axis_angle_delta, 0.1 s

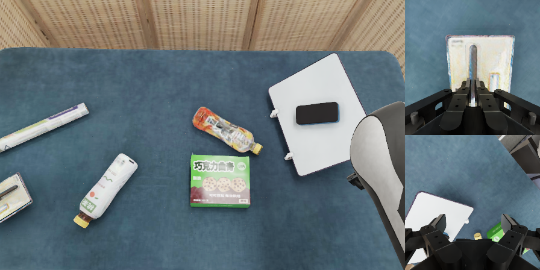R 347 -316 298, 0 0 -100, -77 64 0, 81. L 254 546 69, 1 0 -100, -77 -64 -1, 5. Camera 147 -8 863, 38 3 -92, 8 -100 1

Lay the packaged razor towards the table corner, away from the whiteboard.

right position: 0.0 0.0 0.0; gripper: 8.1
left position: 0.0 -0.1 -2.4; rotation: 0.25 0.86 -0.43 0.6; gripper: 0.0
